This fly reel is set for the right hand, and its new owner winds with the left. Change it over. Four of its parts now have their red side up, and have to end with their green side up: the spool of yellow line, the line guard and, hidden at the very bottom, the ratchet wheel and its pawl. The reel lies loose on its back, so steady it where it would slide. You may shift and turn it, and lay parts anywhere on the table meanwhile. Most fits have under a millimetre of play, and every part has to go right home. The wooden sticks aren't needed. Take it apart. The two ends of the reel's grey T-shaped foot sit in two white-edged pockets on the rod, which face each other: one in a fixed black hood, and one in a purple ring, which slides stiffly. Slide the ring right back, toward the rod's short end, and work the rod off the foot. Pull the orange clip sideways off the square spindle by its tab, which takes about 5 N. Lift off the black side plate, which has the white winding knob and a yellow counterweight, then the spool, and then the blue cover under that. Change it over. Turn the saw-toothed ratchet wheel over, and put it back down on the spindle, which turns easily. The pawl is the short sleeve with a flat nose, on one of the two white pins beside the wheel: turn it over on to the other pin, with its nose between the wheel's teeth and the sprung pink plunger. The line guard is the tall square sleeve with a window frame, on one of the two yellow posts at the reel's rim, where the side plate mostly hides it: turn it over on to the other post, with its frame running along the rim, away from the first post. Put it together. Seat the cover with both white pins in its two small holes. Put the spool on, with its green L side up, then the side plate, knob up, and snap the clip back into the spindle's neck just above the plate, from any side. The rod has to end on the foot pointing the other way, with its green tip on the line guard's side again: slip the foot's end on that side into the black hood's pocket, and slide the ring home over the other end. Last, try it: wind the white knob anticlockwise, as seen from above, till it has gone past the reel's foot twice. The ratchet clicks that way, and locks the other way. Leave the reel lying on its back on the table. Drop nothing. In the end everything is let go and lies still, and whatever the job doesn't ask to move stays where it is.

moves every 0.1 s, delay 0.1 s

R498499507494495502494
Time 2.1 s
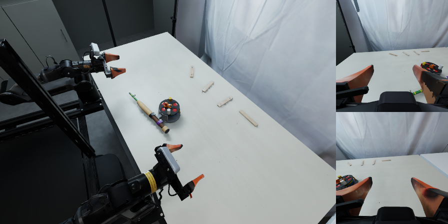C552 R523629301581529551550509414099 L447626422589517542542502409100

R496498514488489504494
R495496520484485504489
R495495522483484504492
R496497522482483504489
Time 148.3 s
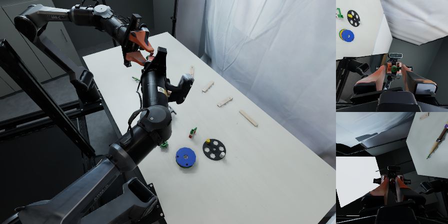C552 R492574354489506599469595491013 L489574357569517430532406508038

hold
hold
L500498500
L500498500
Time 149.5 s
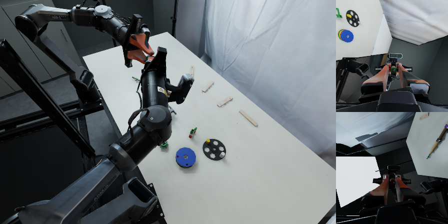C552 R492574354489506599469595491013 L490573357569517430532406508017

L500501500500500500488
L500501500501500500488
L500501500501500500488
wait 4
R500500500499499500524
R500500499499499500524
R499499499500499500518
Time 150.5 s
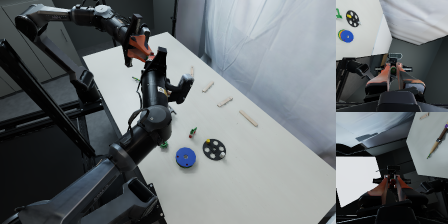C552 R492574354489506599468594491026 L490573357569517430532405508013

hold
hold
hold
hold
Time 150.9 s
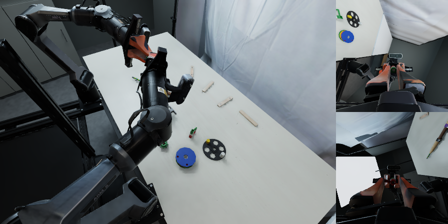C552 R492574354489506599468594491036 L490573357569518430532405507013

R501498485 L495499505
R503498471 L490497511
R503514478494499498500 L489513510505501503490
R499532492488497496500 L489529508510502506490
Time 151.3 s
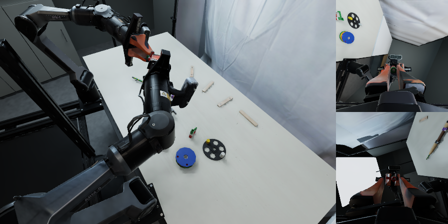C552 R494573349490506599469595491036 L490574359570518431532405508013

R500537502486497495500 L491535505512502507490
R504542505485497494500 L491539506514502507490
R506545506484497493500 L491541507515502508490
R507542506485498494500 L491538507514502507490
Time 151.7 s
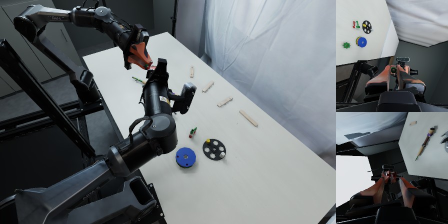C552 R493583348486520597477594477036 L488584361568532434538408494013

R506543504485497493500 L491539508515502508490
R506544504485497492500 L490542510516502508490
R505540503487497492500 L490538508514502508490
R504541501486496491500 L489540510515502509490
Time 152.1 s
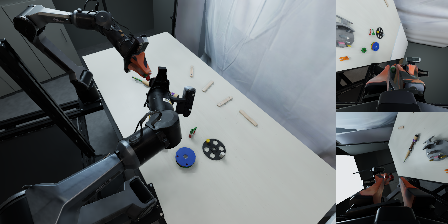C552 R494595350484537592486591461036 L486596365564548440545413478013

R504542500486495490500 L489542513516502509490
R503537499487495492500 L491537513514502508490
R503539498487494491500 L490538515515502508490
R503541498486493490500 L488539518516503508490
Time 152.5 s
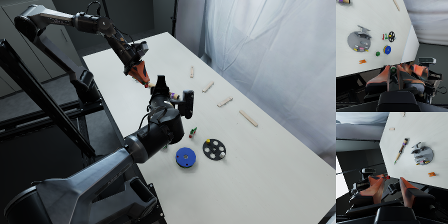C552 R495606349483551585497585448036 L483608368558562448551422463013

R503536498488494491500 L488534516514502507490
R503535496488493490500 L487534518515502507490
R503537494488492489500 L486536521517503508490
R502531495490493491500 L489530518514502507490
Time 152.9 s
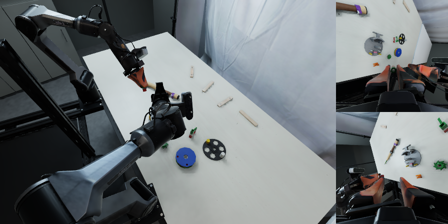C552 R495617348482563576510577438036 L480618374552574458554433449013

R502533494489492490500 L488531520516503507490
R502536494488490489500 L486533523518503507490
R502529495490492490500 L488527520514502506490
R503530494490491489500 L488526524516502506490
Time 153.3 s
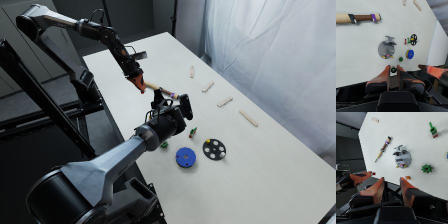C552 R495626347482574565524567430036 L476628380545584470556447436013

R503532492489489488500 L488527528518503506490
R503536490488486487500 L486528533521505506490
R503537489487484486500 L486528536523505507490
R503535490488483485500 L487525536523506506490
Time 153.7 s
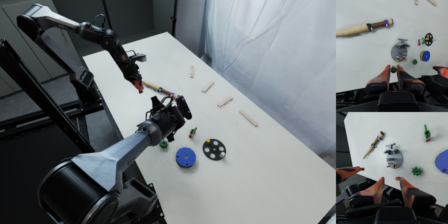C552 R496635344484583554542555427036 L472636389539591486556465425013

R504533490488483485500 L487523536523506506490
R504532490489483486500 L488520536523507505490
R504531490489482486500 L489517536523507504490
R504529491490481486500 L493511525516505503490
